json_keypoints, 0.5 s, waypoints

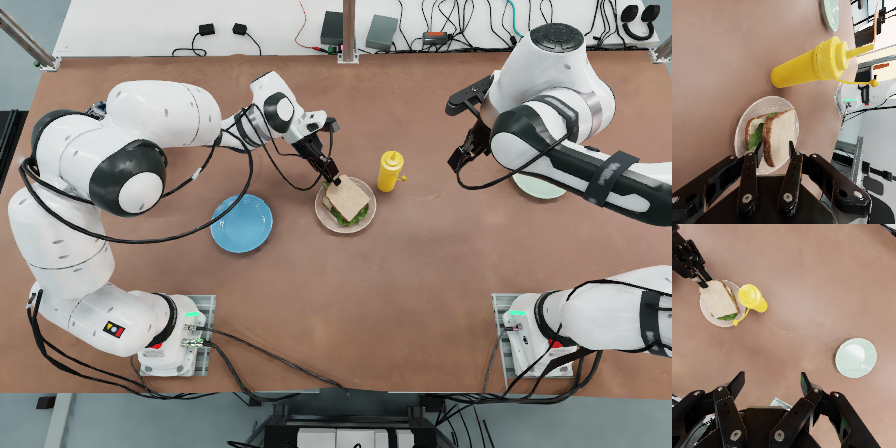R 342 -278 319, 0 0 -100, 50 -86 0, 88. L 403 54 105, -45 -50 -74, -55 -50 67, 45. Camera -59 32 1042, 32 1 -95, -1 -100 -2
{"right": {"points": [341.8, -277.5, 439.1, 314.7, -231.1, 318.9, 369.1, -324.5, 319.2]}, "left": {"points": [456.8, 114.0, 194.1, 384.7, 38.1, 127.0, 420.8, 70.7, 83.3]}}

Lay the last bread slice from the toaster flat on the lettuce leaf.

{"right": {"points": [341.9, -277.4, 439.1, 314.7, -230.9, 318.9, 369.1, -324.6, 319.2]}, "left": {"points": [498.3, 153.9, 291.3, 437.0, 90.1, 203.8, 477.4, 129.9, 171.0]}}
